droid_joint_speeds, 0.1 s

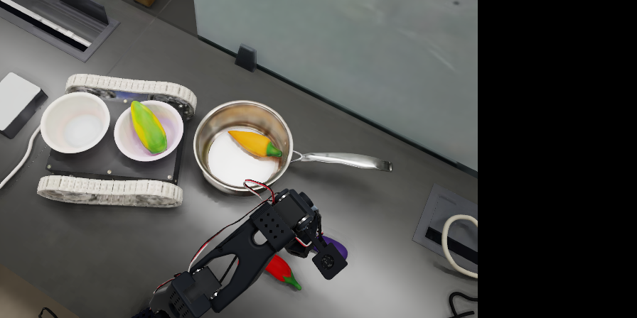R joints 22 24 -39 95 -56 19, 240 -144 58, 3 -36 -93, 99 17 -3, 59. Camera 99 -63 667, 32 15 -93, 50 -87 3

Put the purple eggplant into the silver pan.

[0.03, 0.09, -0.08, 0.02, 0.02, -0.01, 0.42]
